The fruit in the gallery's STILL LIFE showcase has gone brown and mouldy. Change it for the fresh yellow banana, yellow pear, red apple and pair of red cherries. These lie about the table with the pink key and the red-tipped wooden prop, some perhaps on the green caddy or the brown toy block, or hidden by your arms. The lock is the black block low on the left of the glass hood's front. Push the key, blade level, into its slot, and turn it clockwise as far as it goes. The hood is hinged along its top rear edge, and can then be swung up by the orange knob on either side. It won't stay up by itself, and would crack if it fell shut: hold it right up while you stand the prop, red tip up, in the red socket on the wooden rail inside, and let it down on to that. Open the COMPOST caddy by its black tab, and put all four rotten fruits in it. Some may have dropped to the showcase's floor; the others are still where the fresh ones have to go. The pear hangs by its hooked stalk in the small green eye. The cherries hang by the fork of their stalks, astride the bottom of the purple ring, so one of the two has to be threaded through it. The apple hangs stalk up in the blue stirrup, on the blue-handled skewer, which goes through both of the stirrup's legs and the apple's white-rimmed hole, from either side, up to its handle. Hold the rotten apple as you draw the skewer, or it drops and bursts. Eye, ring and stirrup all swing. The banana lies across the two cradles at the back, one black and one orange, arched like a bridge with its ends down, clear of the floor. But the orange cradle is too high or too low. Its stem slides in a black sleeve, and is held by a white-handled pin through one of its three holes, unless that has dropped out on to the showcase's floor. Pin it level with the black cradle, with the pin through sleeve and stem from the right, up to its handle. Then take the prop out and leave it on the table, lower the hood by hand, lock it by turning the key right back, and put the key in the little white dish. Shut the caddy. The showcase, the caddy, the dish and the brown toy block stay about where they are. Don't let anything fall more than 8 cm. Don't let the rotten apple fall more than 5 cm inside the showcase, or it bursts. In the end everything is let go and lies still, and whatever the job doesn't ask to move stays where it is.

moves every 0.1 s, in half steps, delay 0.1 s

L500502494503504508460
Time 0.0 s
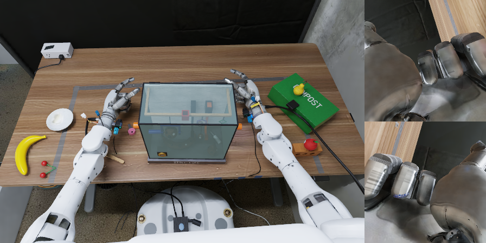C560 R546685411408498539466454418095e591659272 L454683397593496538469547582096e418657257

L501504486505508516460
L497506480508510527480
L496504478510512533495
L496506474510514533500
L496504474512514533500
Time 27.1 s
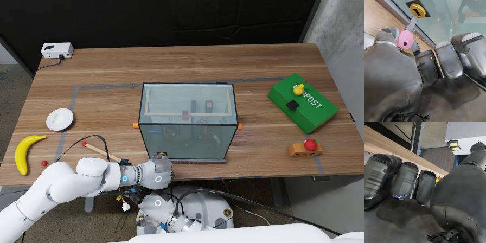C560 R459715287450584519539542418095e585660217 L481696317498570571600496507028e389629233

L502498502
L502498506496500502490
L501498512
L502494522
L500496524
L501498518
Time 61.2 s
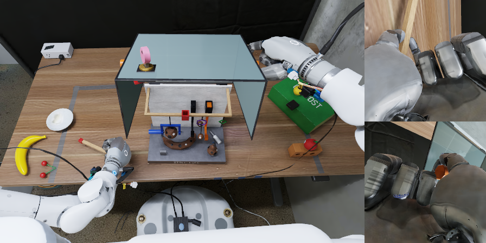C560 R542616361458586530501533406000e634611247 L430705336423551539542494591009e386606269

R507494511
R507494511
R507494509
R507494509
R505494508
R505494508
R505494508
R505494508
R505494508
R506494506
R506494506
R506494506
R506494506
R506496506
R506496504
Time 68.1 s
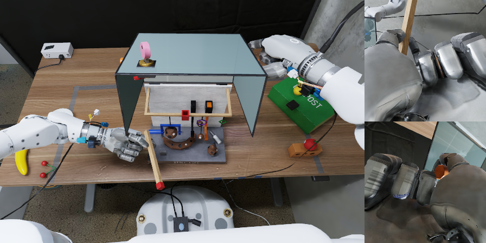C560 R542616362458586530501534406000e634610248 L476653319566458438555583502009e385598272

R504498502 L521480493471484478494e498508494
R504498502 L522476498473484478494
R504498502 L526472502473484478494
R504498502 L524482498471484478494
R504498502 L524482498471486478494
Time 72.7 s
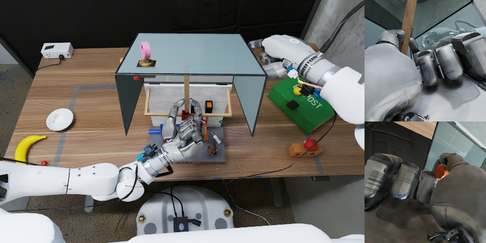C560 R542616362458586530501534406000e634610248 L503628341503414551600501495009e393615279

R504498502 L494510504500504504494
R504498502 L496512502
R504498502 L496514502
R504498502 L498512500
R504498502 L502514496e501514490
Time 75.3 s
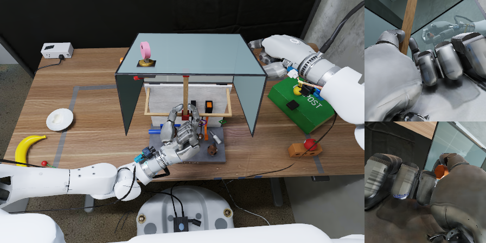C560 R542616362458586530501534406000e634610248 L502635341506414551600503493009e393617278

R504498502 L502508500
R504498502 L502504500
R504498502
R504498502
R504498502
R504498502
R504498502
R504498502
R504498502
R504498502
R504498502
R504498502
R504498502
R504498502 L500500500500502500526
R504498502 L500500500500502500526
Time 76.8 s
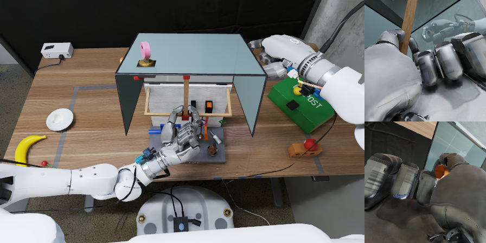C560 R542616362458586530501534406000e634610248 L502636341506414551600502493011e394618278

R504498502 L500498500502500502516
R504498502 L498496502
R504498502 L498496502
R504498502 L498498502
R504498502
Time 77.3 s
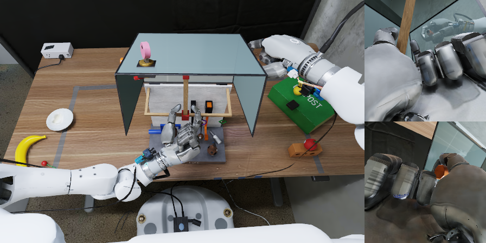C560 R542616362458586530501534406000e634611247 L502636341507414551600503493029e394619278

R504498502
R504498502
R504498502
R504498502
R504498502
R504498502
R504498502
R504498502
R504498502
R504498502
R504498502
R504498502
R504498502
R504500498 L499518490
R505502492 L498536478
R505504488 L498554470
R505506486 L500556468
R503508486496500500500 L481548461498500502500
R501510484 L461538453500500504500
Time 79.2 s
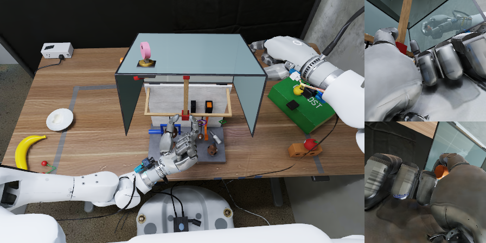C560 R543615361458585532499535406000e634613245 L500645335507413549600504492029e394621276

R499510488e496520496 L466526472
R497512488e494522498 L455522489502498506500e479494462
R495514486 L439518490505498508500e475486458
R493516483494498500500 L420532490503494512500
R493514487494498500500 L450522494500496506500
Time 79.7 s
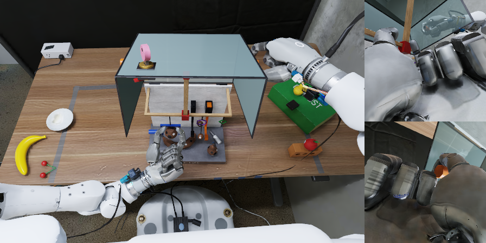C560 R544615359458585531499534406000e633616244 L488650329512412547599510493029e390619269

R493516485494498500500 L452516505502496506500
R493518481494498500500 L439516506503496508500
R494520477494496500500 L423522511505494512500
R493518481494496500500 L451514507504496506500
R493518483494498500500 L453512509504496506500
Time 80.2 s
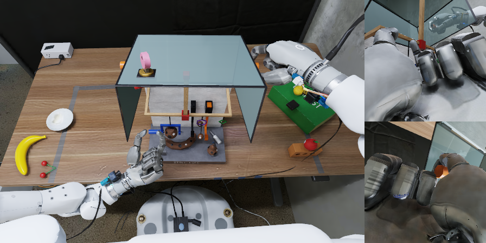C560 R544616357458585530499533406000e633617243 L475654330516412545599516496029e387616264

R493518481494498500500 L443514510505496508500
R494520477494498500500 L425520515505494512500
R493518481494498498500 L453512509503496508500
R493518483494498498500 L458510523503494508500
R493520481494498500500 L451512535505494510500
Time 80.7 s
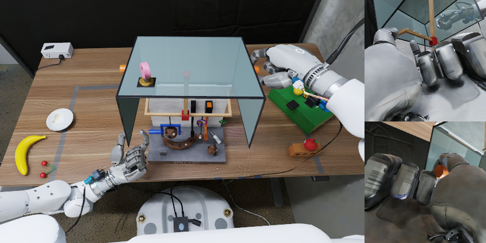C560 R544617355458586529499532405000e633618241 L463657333521412542597523500029e385613261

R493520479494496500500 L441514544507492515500
R495522482494496500500 L444508550509492515500
R497522484 L446504552509492515500
R499522486 L450502555507492515500
R497518488 L472502534503496508500
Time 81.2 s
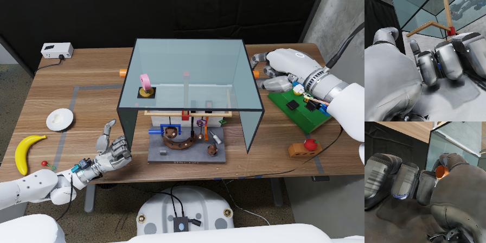C560 R544619353458586528499531405000e632619239 L449660344529412538594534508029e385612263

R495514490 L468498532506494506500
R495512492 L457498541507492511500
R495510492 L444498550509490513500
R495510492 L466498532505494508500
R495510492 L466496528503496508500e500504498
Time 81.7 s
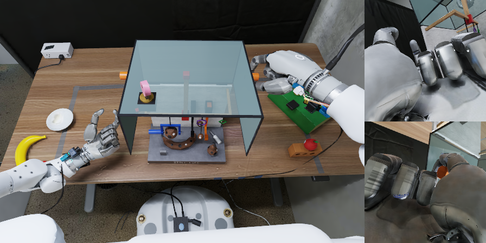C560 R544620352458586528500530405000e632619238 L437659354535413535589543517029e386612266

R496510494 L453496535505494510500e500504498
R496508494 L439502534505488512500
R496508494 L463512515501492510500
R496506496 L473502516501496508500
R494506496 L471498520501496508500
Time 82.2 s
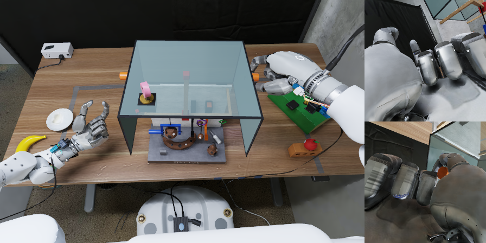C560 R544620352458587527500530405000e632620238 L427658361541415534584549523029e386612266

R496504498 L473496520504494506500
R496502498 L479494517504496504500
L485498513502498504500
L487496511502498504500
L491498509
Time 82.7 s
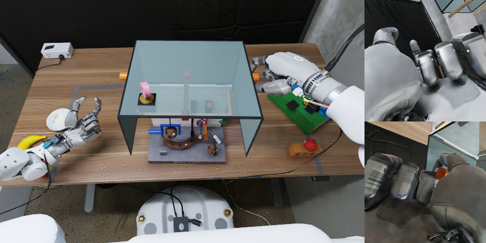C560 R544620352458587527500529404000e632620238 L421657365544416533580553527029e386612267

L491498509502498502500
L491498509
L491498509502498502500
L496498506
hold
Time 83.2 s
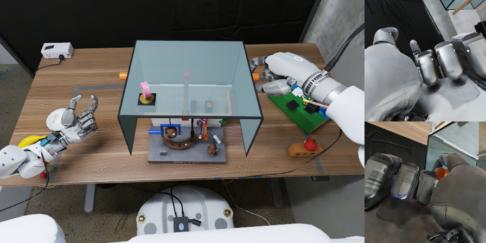C560 R544620352458587527500529404000e632619238 L418657367545417533579554529029e387612268

hold
hold
R502500500500500500536
R502500500500500500536
R500500500500500500520
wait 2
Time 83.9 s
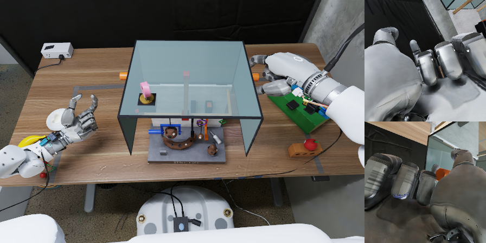C560 R544621352458587526500529404033e632619238 L419657367545417533579554529029e387612268

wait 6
R504474500
R508448501
R541430513502508500500
R569430521502512502500
R576464537502518506500
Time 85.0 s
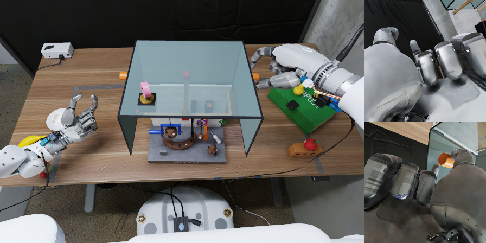C560 R547613351458587525500527404034e632618240 L419657367545417533579554529029e387612268

R576494556500522506500
R572524557495522508500
R532518528498510504500
R530526526496510504500
R540534537496512504500
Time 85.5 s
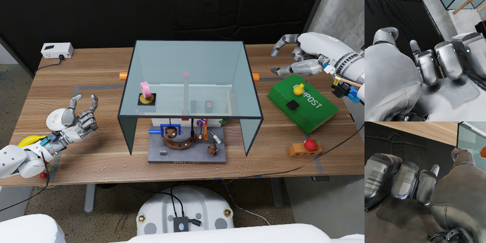C560 R562612362457585530484526405035e632619239 L419657367545417533579554529029e387612268

R549544544494516504500
R530530528494510502500
R530530524494510502500
R540536531496512504500
R551544538494516504500
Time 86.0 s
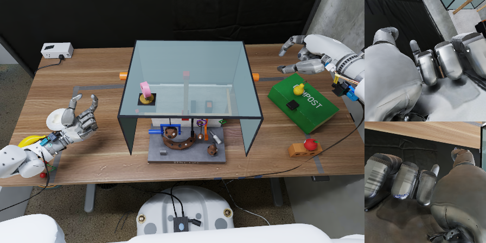C560 R572620370458585532473522406035e632619240 L419657367545417533579554529029e387612268

R532532524496510502500
R533532522496510502500e498510506
R542538527496512504500
R552544532494516504500
R535530520496512502500
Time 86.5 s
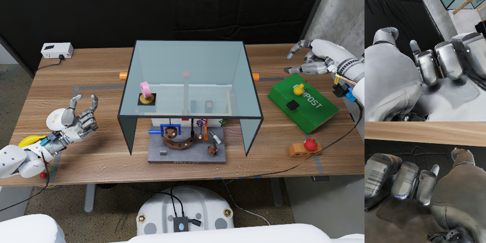C560 R581629376459586532464517408035e632621241 L419657367545417533579554529029e387612268

R533530518496510502500
R542538525496514502500
R552548530494516502500
R531532518496510502500
R533532516496510502500
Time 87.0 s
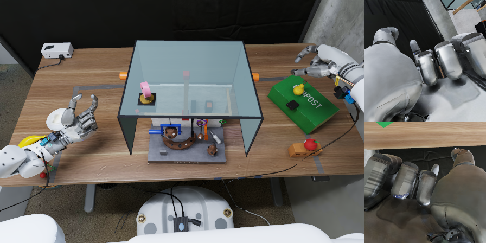C560 R591638382462586533453513412035e631621243 L419657367545417533579554529029e387612268

R543540521496514502500
R552550524494516502500
R531532514494510500500
R533532514494510500500
R541540519496514500500
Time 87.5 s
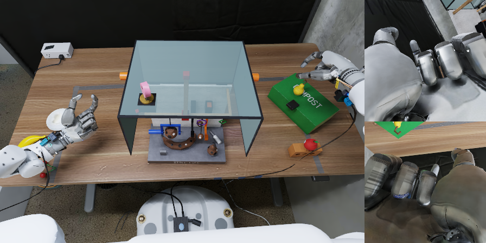C560 R600647386464587533445509417035e631622245 L419657367545417533579554529029e387612268

R553552520494518500500
R531534512496510500500
R531532512496510500500
R541542515494514500500
R551554516492516499500
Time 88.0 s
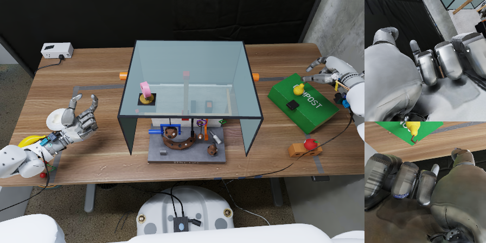C560 R610657390468589534435505424035e631622248 L419657367545417533579554529029e387612268

R531532510496510500500
R531532508496510500500
R541544509496514498500
R548554507494516498500e491520515
R530536506494510500500
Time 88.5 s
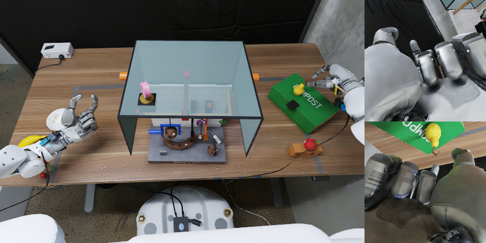C560 R620669392473590533427503432035e630624252 L419657367545417533579554529029e387612268

R515528511496508500500
R509528515498506500500
R505530514498506500500
R505522512498506500500
R503516510498504500500
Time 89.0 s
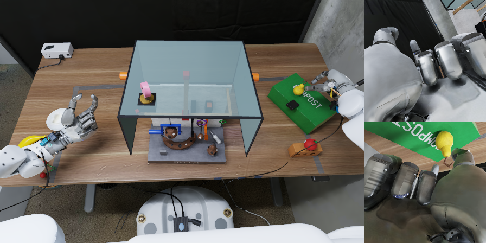C560 R624677395475592531422500437035e628627256 L419657367545417533579554529029e387612268

R503512510498504500500
R503512508
R503512508500504500500
R504512506
R502512506498504500500
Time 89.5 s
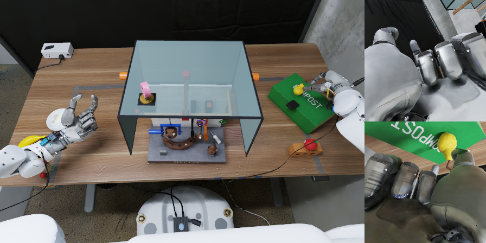C560 R624680397476592531421500439035e627628259 L419657367545417533579554529029e387612268

R504506504
hold
hold
hold
hold
R483502513502492502523
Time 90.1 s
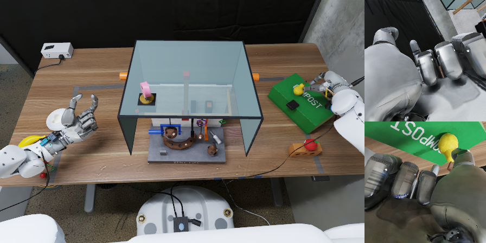C560 R625681397476592530420499440035e626629261 L419657367545417533579554529029e387612268

R466504528504484502523
R463488543506474500511
R466472554506470498500
R487472537504482498500
R498480528504482494500
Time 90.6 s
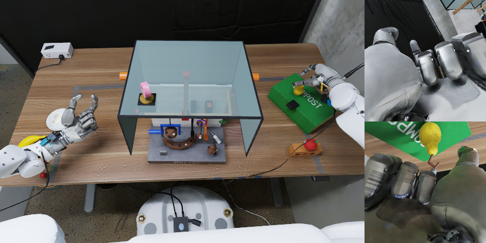C560 R617679406470591529433501426056e626628266 L419657367545417533579554529029e387612268

R496492526503472490500
R497496520499470486500
R499494514497470486500
R498494506497470486500
R500498502495472484500
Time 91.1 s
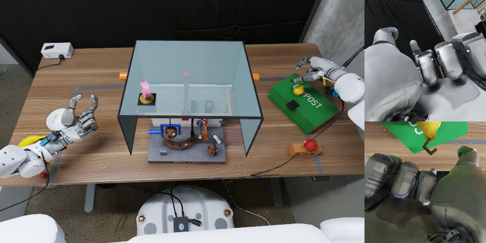C560 R614679409473594521454506411056e626625272 L419657367545417533579554529029e387612268

R500500494493472483500
R501500488491472485500
R516498477489472483500
R524496474491476483500
R521492485495486490500
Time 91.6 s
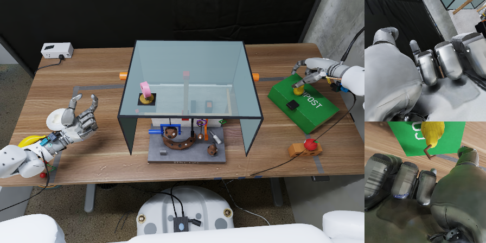C560 R614681405483598507480503402056e625621278 L419657367545417533579554529029e387612268

R521496491497492492500
R523498492497494490500
R523498492497494492500
R518496495498494494500
R518498497498496494500
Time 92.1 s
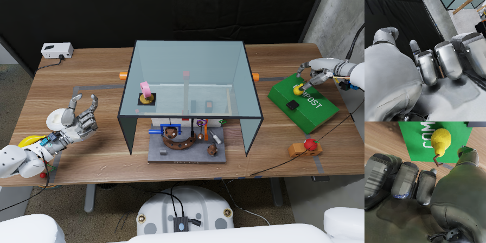C560 R620680402491600502488501401056e625618281 L419657367545417533579554529029e387612268

R514500495498496494500
R512500495498496496500
R512498495496496496500e493504510
R508498499
R500494504
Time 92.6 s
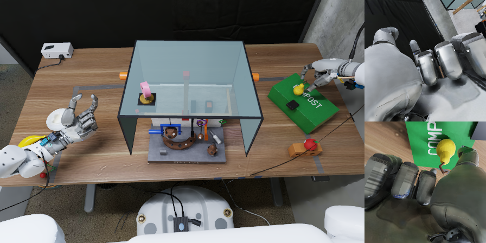C560 R623681400495600499491499400056e624617282 L419657367545417533579554529029e387612268

hold
hold
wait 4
R498520500
R498536500
R496534500
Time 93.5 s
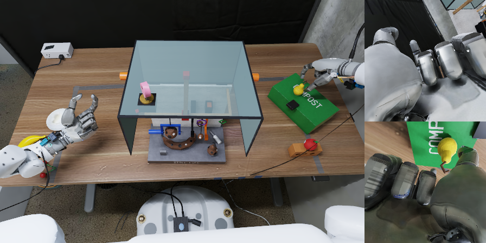C560 R623684401495600500491499400056e623619283 L419657367545417533579554529029e387612268

R498528500
R498524502
R498524500
R498518500
R500514500
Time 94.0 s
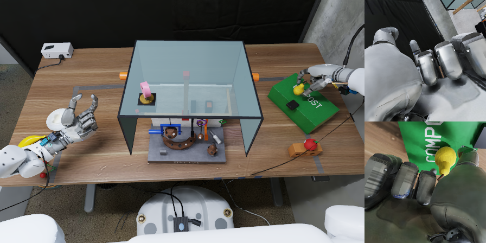C560 R623690401495600499491499400056e622621285 L419657367545417533579554529029e387612268

R498514500
R498516500
R498516500
R498512500
R498504500
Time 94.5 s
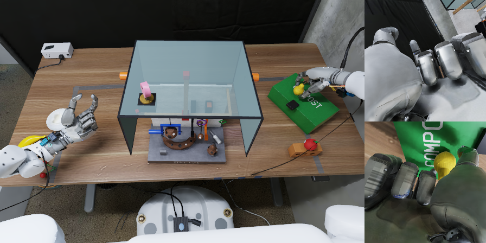C560 R622693401495600499491499400056e621622285 L419657367545417533579554529029e387612268

hold
hold
hold
R500502500502500500460
R500502500500500500460
R502502498500500498466
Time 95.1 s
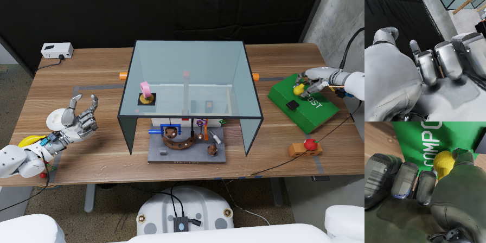C560 R622693401495600500491499400038e621622285 L419657367545417533579554529029e387612268

R502500500500500498466
R502500500500500500466
hold
hold
hold
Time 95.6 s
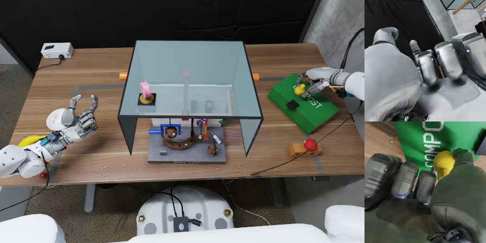C560 R623693401495600500491499400038e621621285 L419657367545417533579554529029e387612268

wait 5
R500476500
R500454500
R494446496500504498490
R487456487496508498490
R464484465492514497490
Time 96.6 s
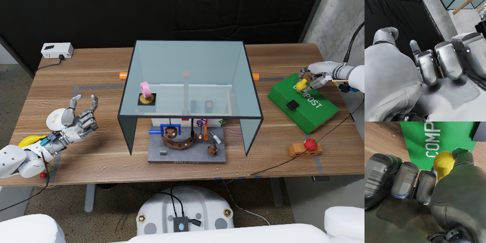C560 R621685401495600499489499401038e624620281 L419657367545417533579554529029e387612268

R451502452490522495490
R446516444488520495490
R444520440490518495490e512508447
R448516438492520497490e508518450
R444514436494522500490
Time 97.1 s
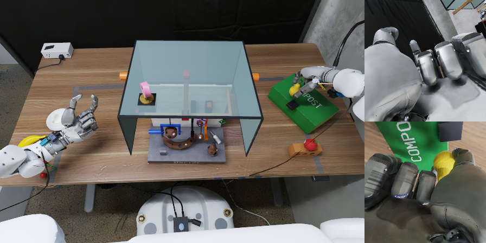C560 R609683390497600494468493406038e629619268 L419657367545417533579554529029e387612268

R465516457496512500490
R465518457498510498490
R467520450498520498490e494534472
R450524438498520500490e488544471
R463522457498512502490
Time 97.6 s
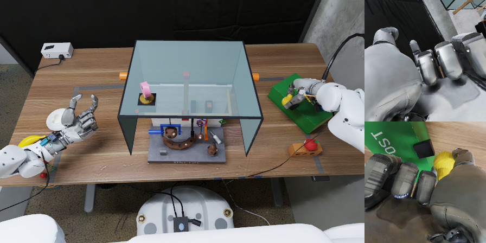C560 R600687378498600492452492413038e629623261 L419657367545417533579554529029e387612268

R467518458500512500490
R467520450502518500490
R450530436500518502490
R465522455498512502490
R465520459502510500490
